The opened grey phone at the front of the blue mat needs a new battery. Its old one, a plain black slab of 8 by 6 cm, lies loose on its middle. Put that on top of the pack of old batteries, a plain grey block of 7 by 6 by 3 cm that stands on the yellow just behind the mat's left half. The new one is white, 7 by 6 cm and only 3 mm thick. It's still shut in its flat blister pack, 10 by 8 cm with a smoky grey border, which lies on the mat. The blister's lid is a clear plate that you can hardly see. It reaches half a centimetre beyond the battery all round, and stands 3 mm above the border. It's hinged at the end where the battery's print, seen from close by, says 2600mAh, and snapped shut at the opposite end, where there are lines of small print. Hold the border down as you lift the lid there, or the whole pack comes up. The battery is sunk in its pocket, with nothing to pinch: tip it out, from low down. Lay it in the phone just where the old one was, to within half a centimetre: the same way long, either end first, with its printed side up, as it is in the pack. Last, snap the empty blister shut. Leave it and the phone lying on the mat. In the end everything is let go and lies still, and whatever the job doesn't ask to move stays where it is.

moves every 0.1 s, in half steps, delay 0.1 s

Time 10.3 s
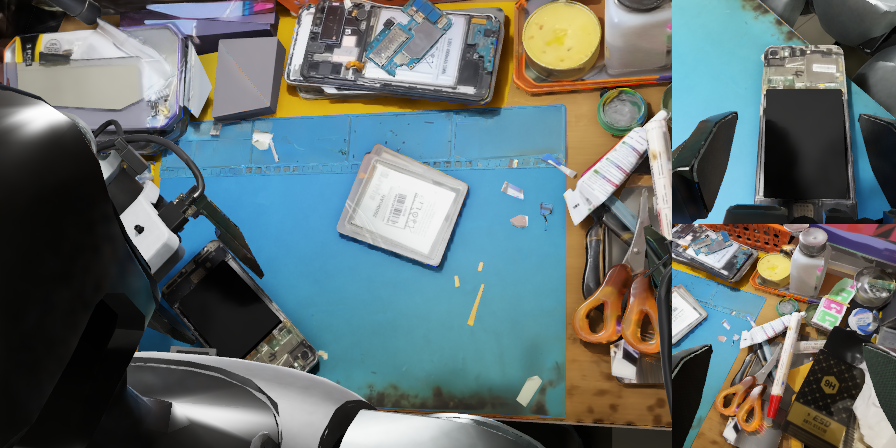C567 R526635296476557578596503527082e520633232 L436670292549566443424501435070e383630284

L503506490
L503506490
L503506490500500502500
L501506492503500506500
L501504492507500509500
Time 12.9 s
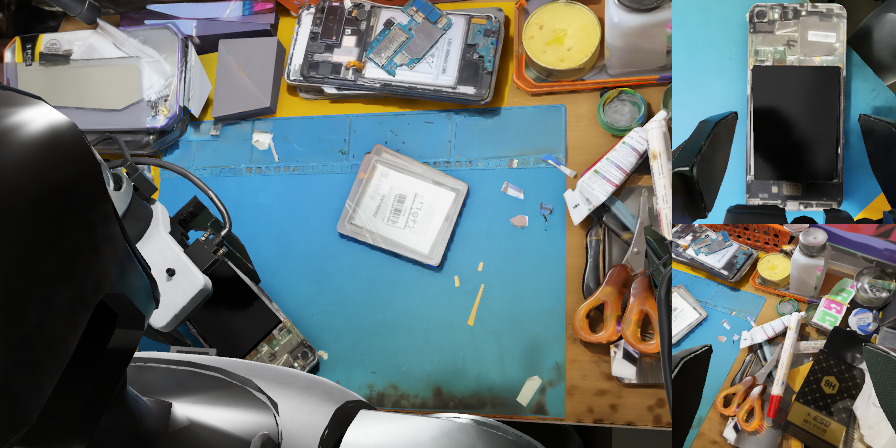C567 R526635296476557578596503527082e520633232 L434673292532586461423499436070e381624286

L497514504
L497512504
L496514502
L498514502
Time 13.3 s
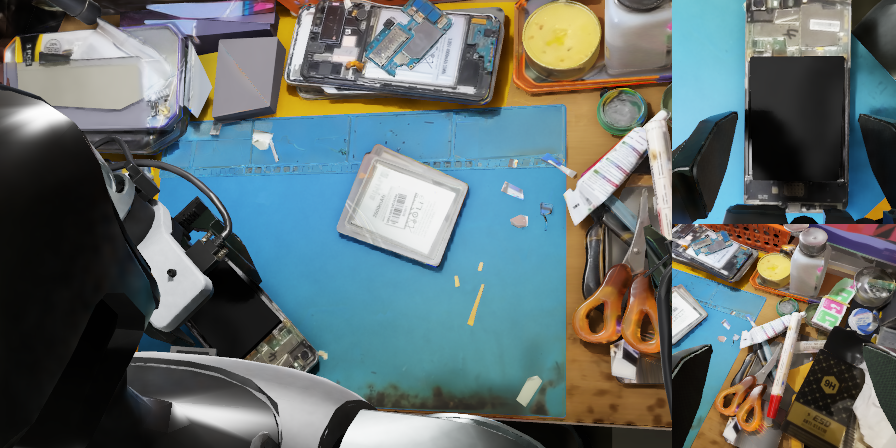C567 R526635296476557578596503527082e520633232 L434675292532586461423500436070e381625285

L500512500
L498506502
Le499490504
L498500500500498500472e499490504
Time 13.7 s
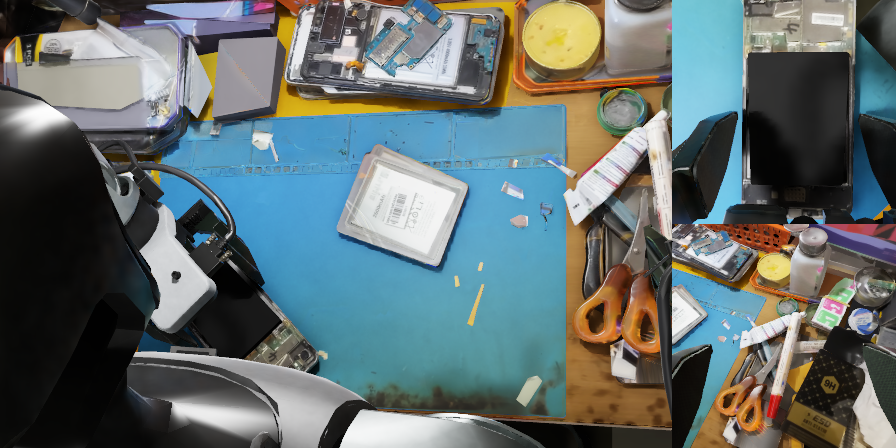C567 R526635296476557578596503527082e520633232 L434677293532587461423500436070e381626285

L498500500500498502472
L500500500500498500484
L500500500500500500490
L500500500500500500490
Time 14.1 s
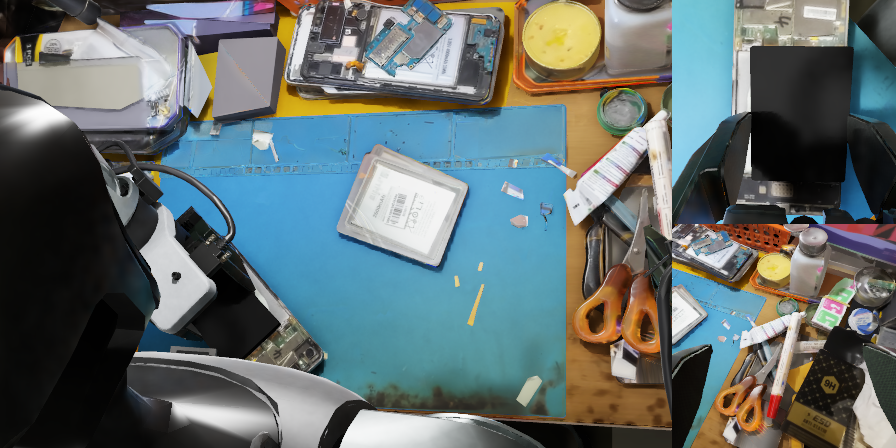C567 R526635296476557578596503527082e520633232 L434677293531587462423499436053e381625286

L500500500500500500490
hold
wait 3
R493508505500496500500 L500492502
R485516510500490500500 L498484502
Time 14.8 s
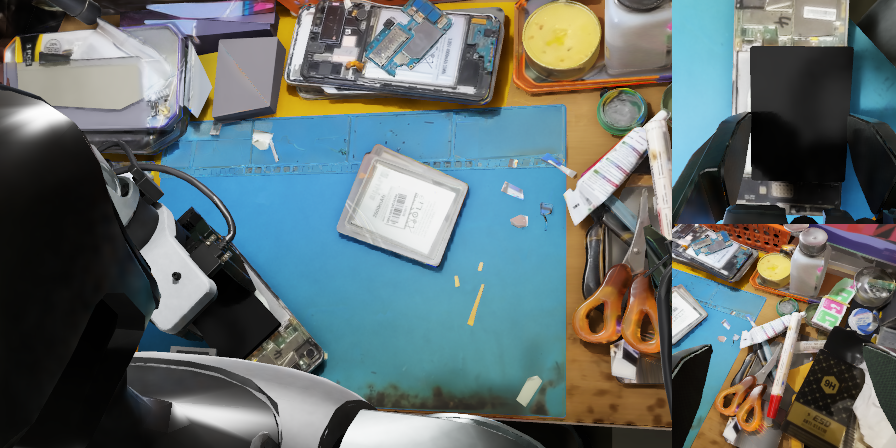C567 R526635296476557578596503527082e520634232 L434677293531587462423499436053e381624286

R485514510498490500500 L500484500
R487516512498490498500 L512484500498486496490
R485518512498490498500e500490488 L524482499497474492490
R487516510500492498500e500488484 L520484501497474492490
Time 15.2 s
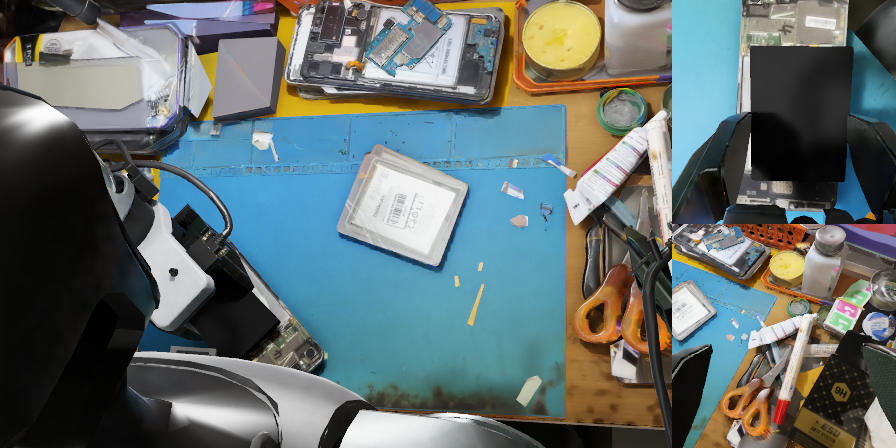C567 R523638298472558576595503532082e520634232 L435675292534586462426499432053e380624286

R479516511500488500500 L521486505497472492490
R480516515502488500500 L526486511497468490490
R485514512500492500500 L519490508499474492490
R485516512500492500500 L518490514499472492490
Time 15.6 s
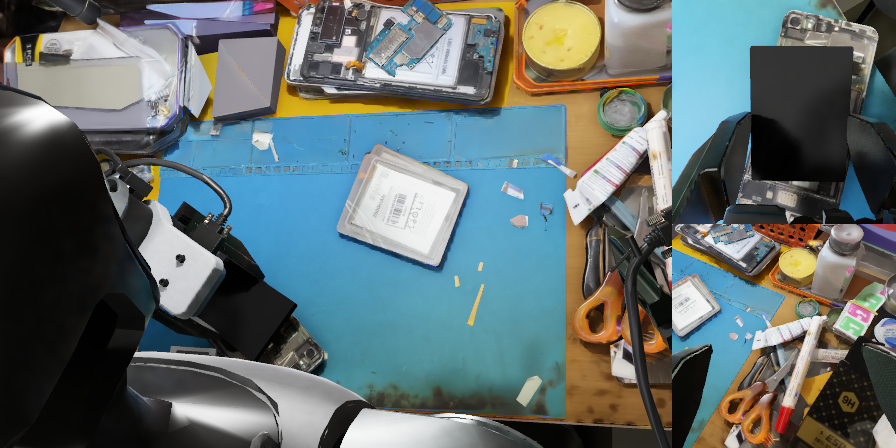C567 R520641300467559574592503538082e520633231 L439673293545583467440501420053e380623284

R483518512498490498500e504494499 L520492518501468490490
R489516509500490498500e506492497 L518492516501474492490
R485516510500490500500 L518494518501474492490
R482516514500488500500 L521494524501468490490
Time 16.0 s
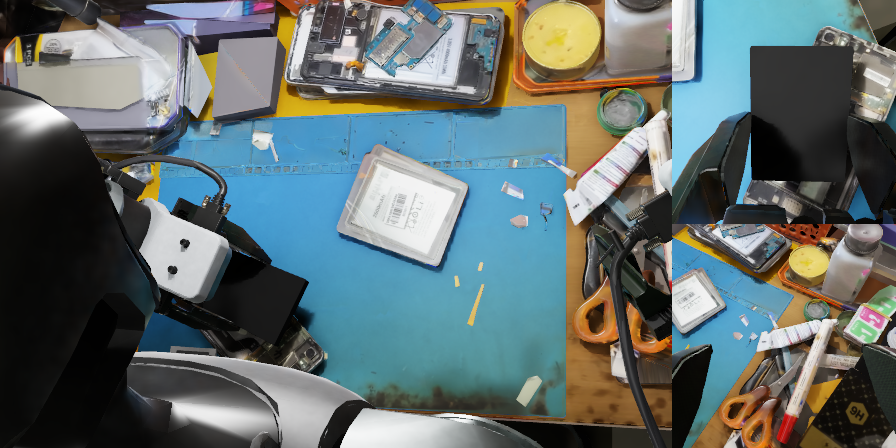C567 R518644302464559572590503543082e520633231 L442672296553581476455503411053e379624283

R483514510500490500500 L518494518501474490490
R485516510500490498500 L519492520503472490490
R485518512500490498500 L521492524503468490490
R487514510500492498500 L518494518501474492490
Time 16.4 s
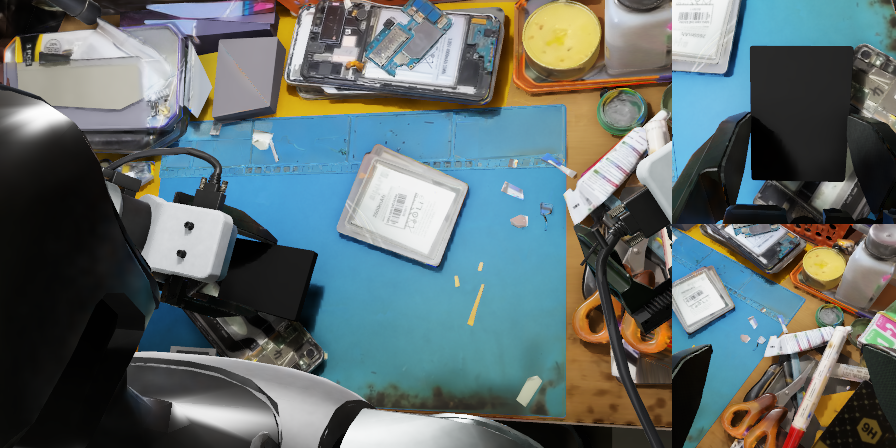C567 R515647303459559569587504548082e520633232 L445672299561578486472505404053e379625281

R485514510500492498500 L519494520501474490490
R483518510500490498500 L521494524503468490490
R487514510500492498500 L516494518501474492490
R485514510500490498500 L517492520503472492490
